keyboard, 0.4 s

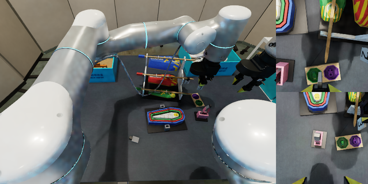R 482 467 393, -14 99 0, -3 0 100, 47. L 367 551 486, 4 100 -1, 0 1 100, 17. Camera 736, 0 79 61, 100 0 0

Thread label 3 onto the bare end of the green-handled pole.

R> d53 r2 s9 l7 L> d10 f89 w4 e6 j2 x17
